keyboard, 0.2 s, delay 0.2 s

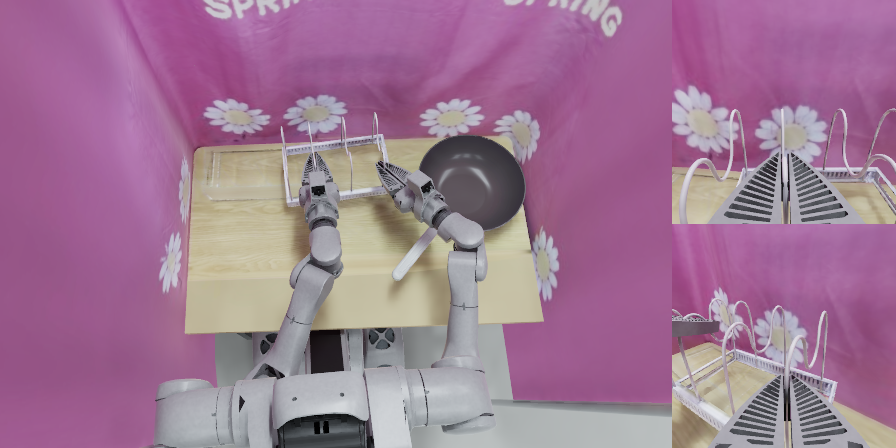R 111 1137 592, -56 33 76, 80 -1 60, 4. L -68 1107 603, -12 33 94, 99 -1 13, 5. Camera 1327, -1 94 35, 100 1 0

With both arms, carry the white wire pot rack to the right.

R> f14 s8 x4 L> f14 s8 x5
